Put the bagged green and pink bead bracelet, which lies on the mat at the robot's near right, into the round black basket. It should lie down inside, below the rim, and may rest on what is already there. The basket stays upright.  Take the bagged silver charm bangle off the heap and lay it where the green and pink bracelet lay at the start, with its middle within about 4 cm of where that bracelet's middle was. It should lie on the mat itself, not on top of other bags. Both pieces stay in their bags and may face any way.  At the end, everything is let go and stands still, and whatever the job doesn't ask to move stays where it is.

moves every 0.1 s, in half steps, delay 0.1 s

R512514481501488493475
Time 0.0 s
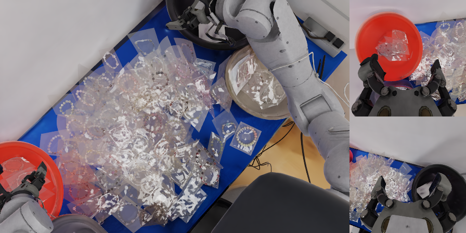C576 R505703376427557538546499589121e597714308 L405730265461581544575500566121e463707172

R523528461503476486475
R537540450505468480484e579478513
R544546443507462476500e594466518
R553554442509460470500
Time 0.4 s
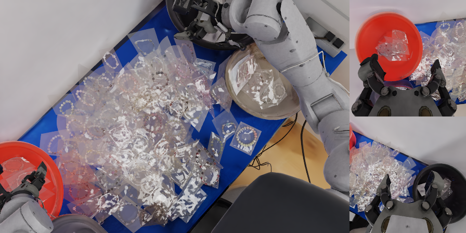C576 R510709365427565523523492597096e606712309 L405730265461581544575500566121e463707172

R548552438508460472500
R547550437507460473500e575452514
R547550437508460474500e580440518
R553554440509460470500
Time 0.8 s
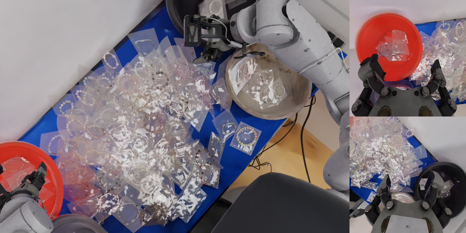C576 R518718353434575507495486599096e618705311 L405730265461581544575500566121e463707172

R548554435507458473500
R545550435507458473500e546440516
R547550434507460473500e543430522
R552552437508458472500
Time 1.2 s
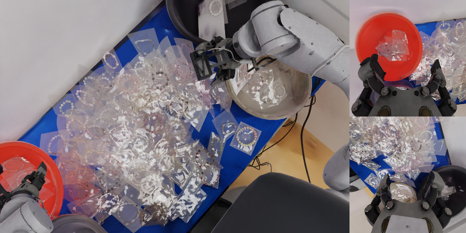C576 R528729338452587493460485590096e628694313 L405730265461581544575500566121e463707172

R548552435507458473500
R547550437507460473500e512454517
R547548437505458474500e507454518
R554548444507458473500
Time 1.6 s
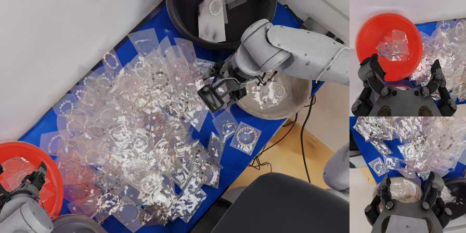C576 R536739326470594485435491576096e631687316 L405730265461581544575500566121e463707172

R553548445508458474500
R557556438512458481500
R565564432517458486500e521454504
R581572430517458486500e526446502
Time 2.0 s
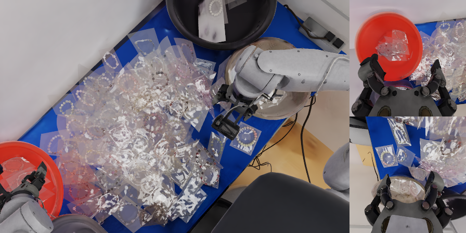C576 R546750314488599488415496553096e633683317 L405730265461581544575500566121e463707172

R585570440518458487500
R574560449514466488500
R560548452508474489500
R533526474504486493500
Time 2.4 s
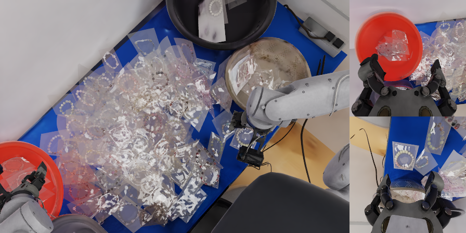C576 R562763304499600501403498526096e637676316 L405730265461581544575500566121e463707172

R512508484
hold
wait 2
R496516493
R490530487
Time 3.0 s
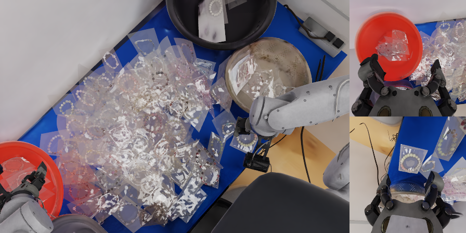C576 R563765302500600500403500524096e637678315 L405730265461581544575500566121e463707172

R488540489
R489546492
R493540493500502500492
R497530494500502500492
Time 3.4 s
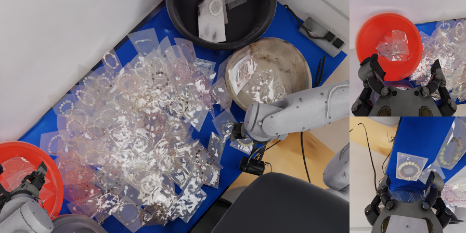C576 R561773300500600501403500524095e635684314 L405730265461581544575500566121e463707172

R499514499499500501460e494500506
R501506499497500500460e495492509
R502500510501500499468
R502500507501502499480
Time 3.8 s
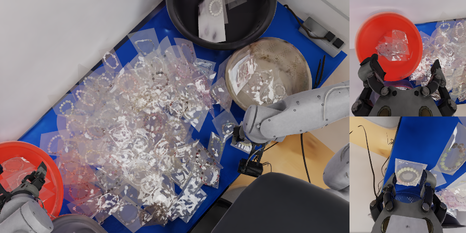C576 R561775299499600499403500524065e635686314 L405730265461581544575500566121e463707172

R503500506503502500481
R500502503500500500481
R501498501
R501494501
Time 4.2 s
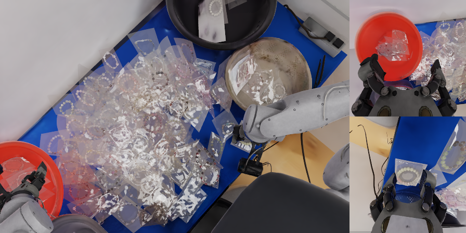C576 R561775299500600499403500524064e635685315 L405730265461581544575500566121e463707172

R499474501
R493452502
R482438502e490470519
R476432502e486476520
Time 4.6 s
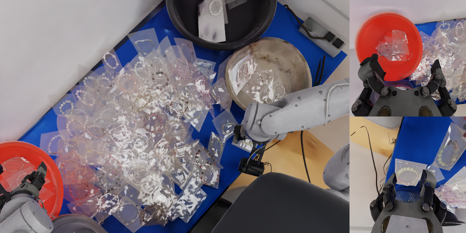C576 R561768298501600498403501525064e634682316 L405730265461581544575500566121e463707172

R482456505
R489484506
hold
hold
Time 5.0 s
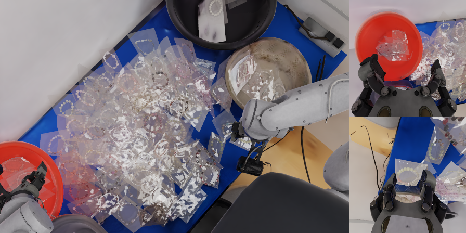C576 R558763299500600499403500524064e633680318 L405730265461581544575500566121e463707172

hold
R480482515499514501490
R464466529494528503490
R440450551495538509490
R432440559492544509490
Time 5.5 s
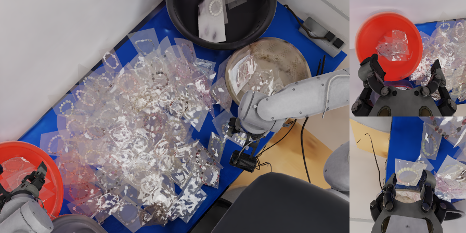C576 R554758302499600496407501537064e631680319 L405730265461581544575500566121e463707172

R434438575490548510490e475484520
R439440583492548511490e479478519
R460446600499548507490
R471452605503548506490
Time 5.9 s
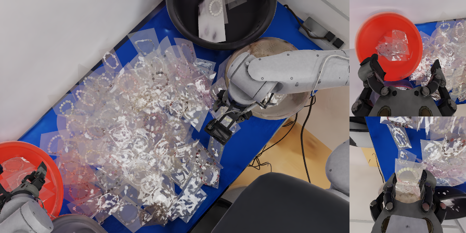C576 R543747316491599490425500566064e627678322 L405730265461581544575500566121e463707172

R487462609509550505490
R498470609510550504490
R512478612510550501490
R519480613510550504490e506474503
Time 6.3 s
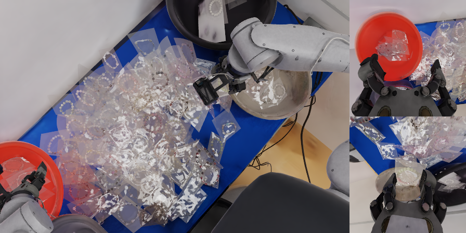C576 R541740338486599499453495588064e627676323 L405730265461581544575500566121e463707172

R522482613510550504490e506476503
R526482617510550501490
R524482614510548501490
R519482610511548503490
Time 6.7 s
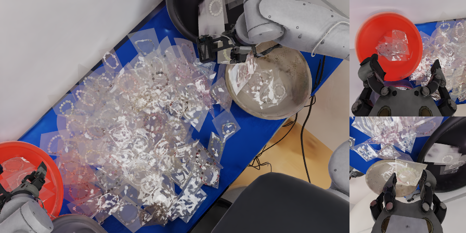C576 R546736361486598510487488598064e627673323 L405730265461581544575500566121e463707172

R518484609510550504490
R518488609509550505490
R519506607510548504490
R519524601509548503490
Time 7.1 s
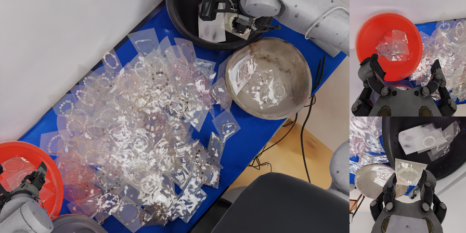C576 R551734384490597523523480595064e622675325 L405730265461581544575500566121e463707172

R517562586503530503490e458514512
R517592575500510503490e456518511
R522608552
R516612529
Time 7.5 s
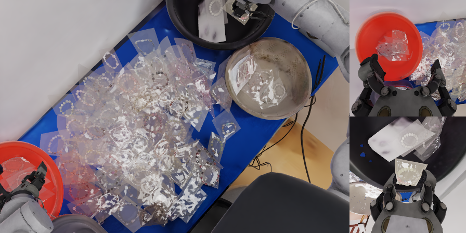C576 R555747402492596528540478589064e614679327 L405730265461581544575500566121e463707172

R510602513
R509586508
R504562504499500499527
R504546501499500499527
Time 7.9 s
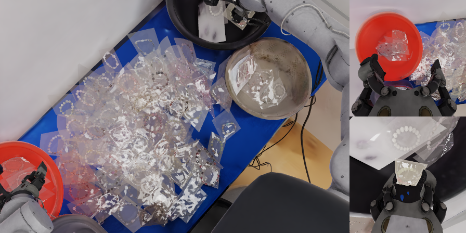C576 R557765405493596527540478589066e608685327 L405730265461581544575500566121e463707172

R501522501500500500521
R501508499499502499505
hold
hold
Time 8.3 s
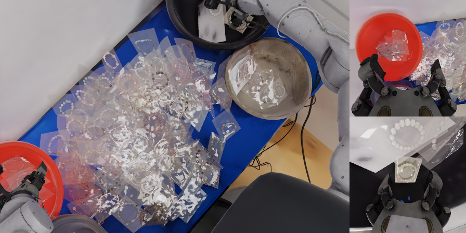C576 R558769406493596526540478589090e606686327 L405730265461581544575500566121e463707172

hold
hold
R496476499500494500500
R494450497499488499500
R491412495499482499500
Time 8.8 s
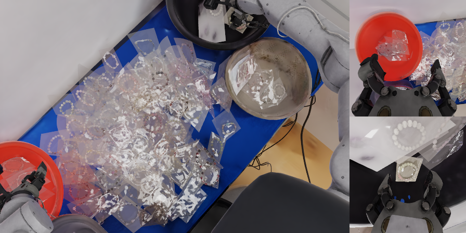C576 R557767405493596525537479590090e607685327 L405730265461581544575500566121e463707172

R489390492499478496500
R472384468499474496500
R456390441499472499500
R442424413497470497500
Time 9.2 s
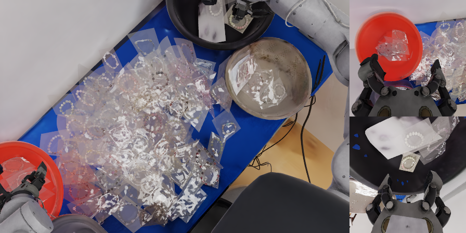C576 R552744397492598521519481596090e612679328 L405730265461581544575500566121e463707172

R440454398499470496500
R433480385496468496506
R435492382494470494506
R433500380496470493500
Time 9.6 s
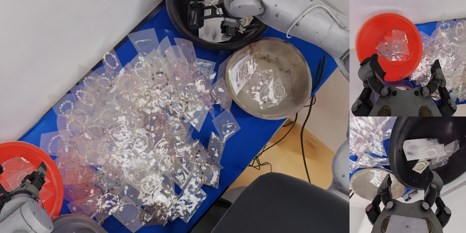C576 R540738378492598517501483599093e614677328 L405730265461581544575500566121e463707172

R430504377496468496500e475496509
R427508377496468496500e466494509
R430506383497468494500
R425510378496468496500
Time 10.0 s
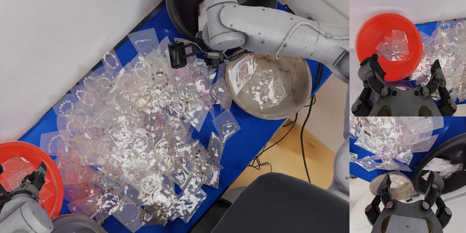C576 R525739351493599512477487596095e606677329 L405730265461581544575500566121e463707172

R427512380496468496500
R428512381494468494500
R427510380494468494500
R427510380497468494500
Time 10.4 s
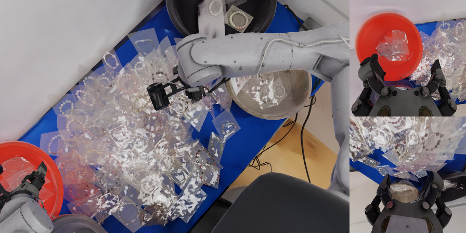C576 R512742330494600507459492591095e594677331 L405730265461581544575500566121e463707172

R428512378497468494500
R428512378496468496500
R428512381496468496500
R430518380494470494500e390492464
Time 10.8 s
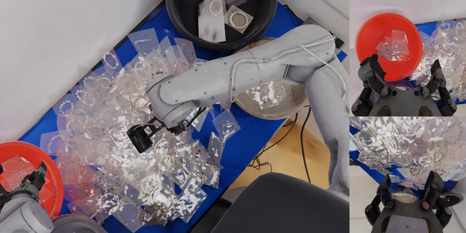C576 R496745303497600503438496578095e572677327 L405730265461581544575500566121e463707172

R430522380494470494500e389490451
R433526388500472497500
R436532391501476499500
R451534409499482499500
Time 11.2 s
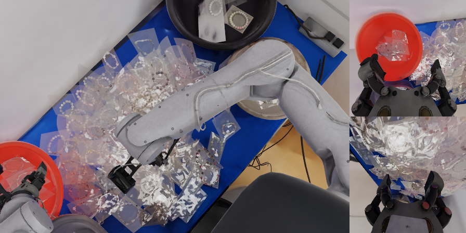C576 R482750280500600501425499566095e553676318 L405730265461581544575500566121e463707172

R463532429499486499500e441488452
R481520465500494500500e466480475
R493504493
hold
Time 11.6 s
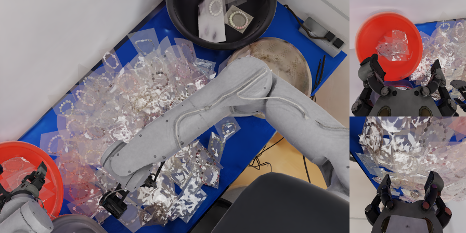C576 R478754271500600500421500561095e544676311 L405730265461581544575500566121e463707172

hold
hold
R501516496506500503500
R503532489510502507500
R508548483509500505500
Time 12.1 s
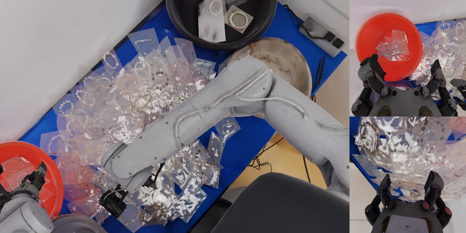C576 R477757271497600504422495563095e544676310 L405730265461581544575500566121e463707172

R508554483507498504500e487494488
R505544491504500501493e486486489
R501528504503498500493
R499514504500500500460
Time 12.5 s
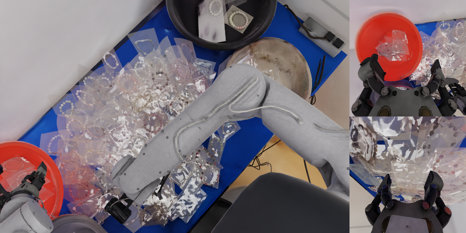C576 R478765269495600507422492562092e542677308 L405730265461581544575500566121e463707172

R501506501500500500460
R501502499500500500467
R501502499500500500480
R501502499500500500480
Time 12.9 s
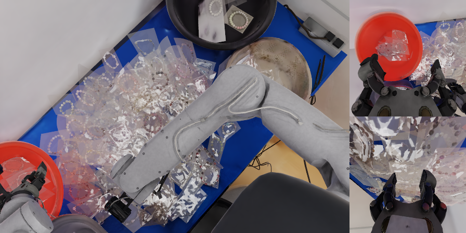C576 R478766269495600507422492562065e542676308 L405730265461581544575500566121e463707172

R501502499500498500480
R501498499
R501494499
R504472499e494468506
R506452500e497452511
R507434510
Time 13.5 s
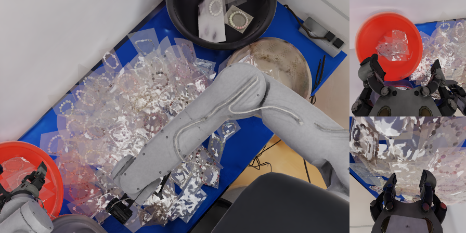C576 R479763268495600506422492562065e542674309 L405730265461581544575500566121e463707172

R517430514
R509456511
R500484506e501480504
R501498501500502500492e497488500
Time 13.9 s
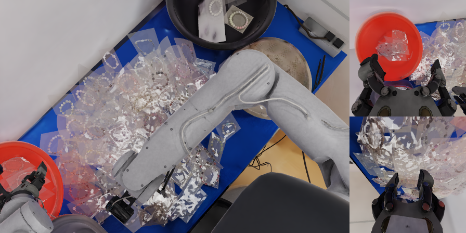C576 R481753270495600507422492562045e543667312 L405730265461581544575500566121e463707172

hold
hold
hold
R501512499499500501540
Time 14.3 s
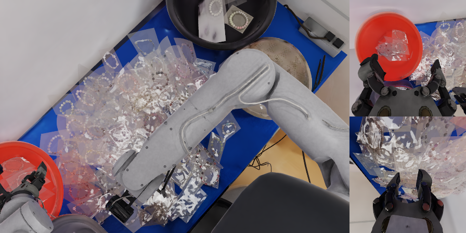C576 R481753270495600507422491562045e543666312 L405730265461581544575500566121e463707172

R501524499497500503540
R504540501497500503539
R504548504497500503520e501512499
R503548506497502500508e497512494
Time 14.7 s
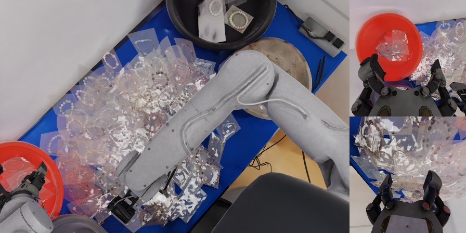C576 R481760269492600504422491562095e544668312 L405730265461581544575500566121e463707172

R500540508
R497530503500500500493
R499524501501500499493
R499514501501500499460
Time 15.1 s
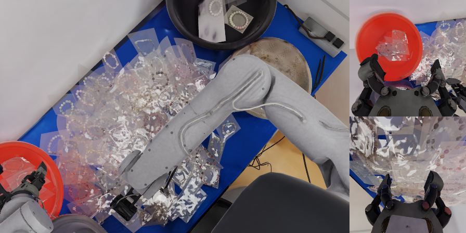C576 R481766270493600504422491562090e543671311 L405730265461581544575500566121e463707172

R499506501500500500460
R499502501500500500467
R496502507501502501479
R496502507501502501479
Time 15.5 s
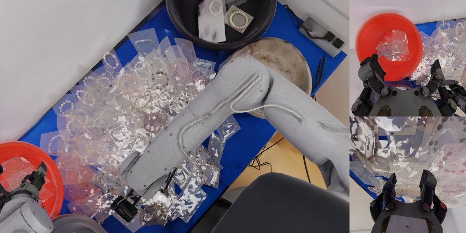C576 R482767269493600504421492561066e543671311 L405730265461581544575500566121e463707172

R496502507501502501479
R497498506
R499496504
R503474506
R507452504
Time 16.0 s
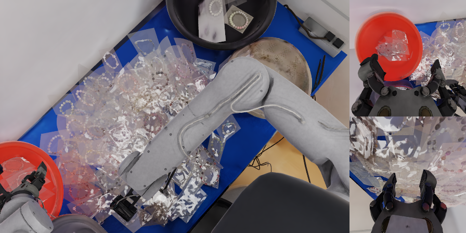C576 R481766270493600505422492562065e543670311 L405730265461581544575500566121e463707172

R510434507
R516430510
R510456507
R501484504
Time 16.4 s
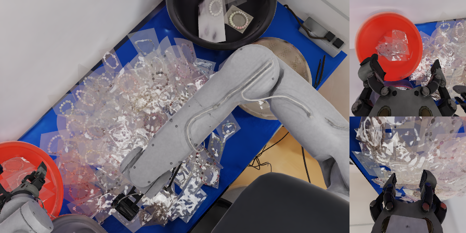C576 R484754271493600505422491562065e546665315 L405730265461581544575500566121e463707172

hold
hold
R529500511
R557502519499502499490
R583504532497504497490
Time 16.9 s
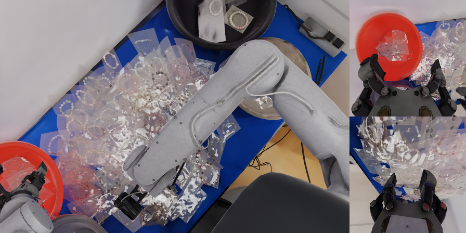C576 R489754272493600504422492562065e551663319 L405730265461581544575500566121e463707172

R597504538499504496490
R614506546499506496490
R625506546499506496490
R631508548497506494490
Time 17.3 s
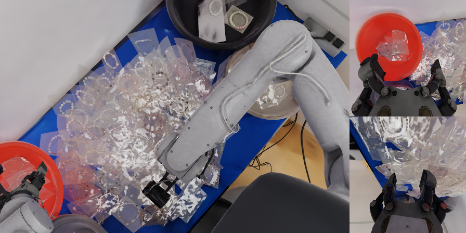C576 R511755281496600504424494565065e568662327 L405730265461581544575500566121e463707172

R630506547497506494490
R631506548497508494490
R631506545496508496490
R630516544497508497490
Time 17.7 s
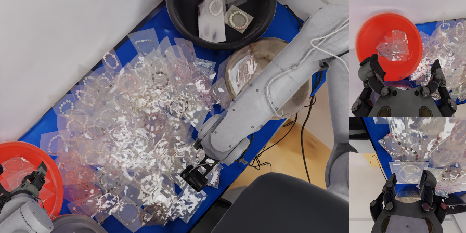C576 R534756289499600502425498566065e590660332 L405730265461581544575500566121e463707172

R628526540497508497490
R609544525496508496490
R588558515497508497490
R561562506
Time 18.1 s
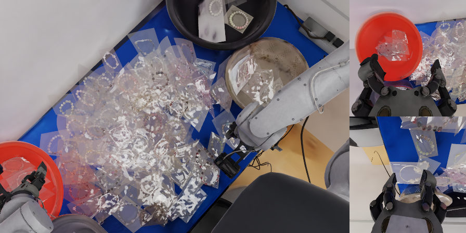C576 R558765297499600502427499569065e617663329 L405730265461581544575500566121e463707172

R545562502e521524490
R524548501e503520497
R513536498
R500518500
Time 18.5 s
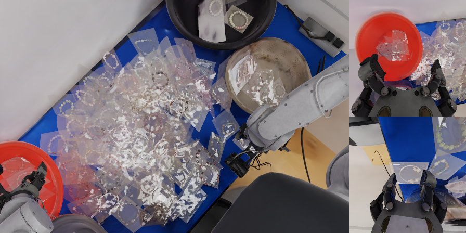C576 R564775297501600501429500570065e621666327 L405730265461581544575500566121e463707172

R500506500
hold
hold
R499498501500500500516
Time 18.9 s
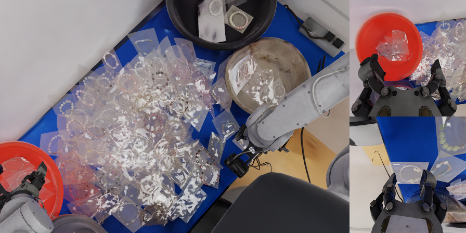C576 R564775297501600501428500570065e620667328 L405730265461581544575500566121e463707172

R499498501500500500516
R500496500500500500513
R500494500
R497476500
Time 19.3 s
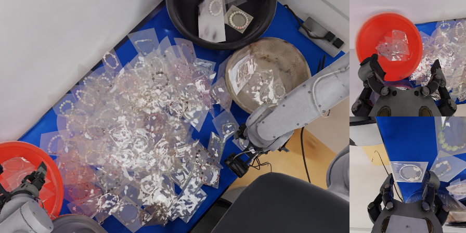C576 R564775297501600501428500570080e621666327 L405730265461581544575500566121e463707172

R494460500
R476436510500500503510
R461420521500500503510
R446428534501500504506
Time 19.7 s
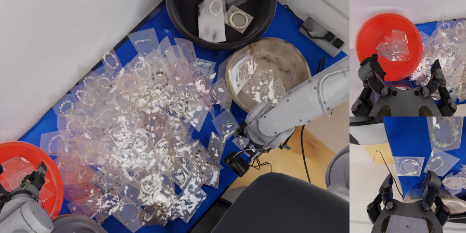C576 R562766298502600500428502569086e623664327 L405730265461581544575500566121e463707172

R443446539
R464472529
R485490513
hold
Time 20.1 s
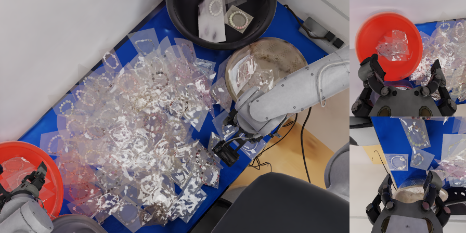C576 R554757303500600500428500570089e622662327 L405730265461581544575500566121e463707172

hold
hold
hold
hold
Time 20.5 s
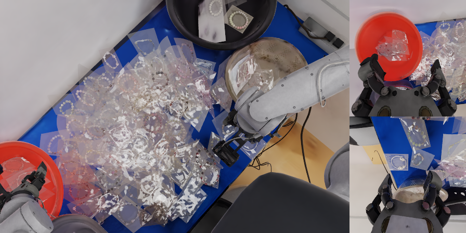C576 R554757303500600500428500569089e621662327 L405730265461581544575500566121e463707172

hold
hold
hold
hold
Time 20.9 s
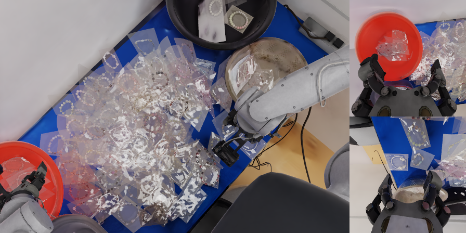C576 R554757303500600500428500569089e621661328 L405730265461581544575500566121e463707172

hold
hold
hold
hold
